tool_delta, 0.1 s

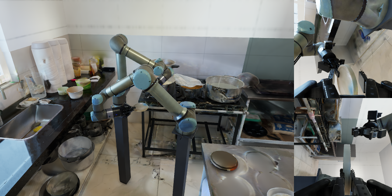R -101 748 1314, 92 0 38, 0 -100 0, 12. L -13 689 1447, -70 47 -54, 37 88 29, 48. Camera 947, 0 45 89, 100 0 0

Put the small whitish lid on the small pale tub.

R500500500500500500488 L443496507500501500499
